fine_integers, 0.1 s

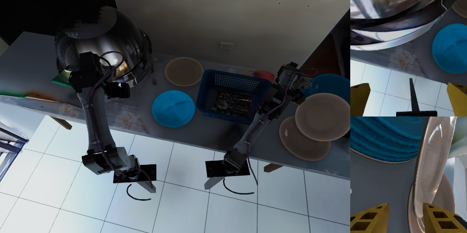R 318 -661 84, -43 -66 -61, -77 -9 64, 38. L 277 270 310, 45 -3 -90, -1 -100 2, 93. Camera -186 26 934, 47 -1 -88, -5 -100 -2
31790,-66130,8376,18360,-12668,355,3754,27677,27013,30955,30352,-143,7135,9300

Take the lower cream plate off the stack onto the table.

31243,-65959,8627,18164,-12217,-165,3816,27673,27010,30961,30350,-145,7136,9300
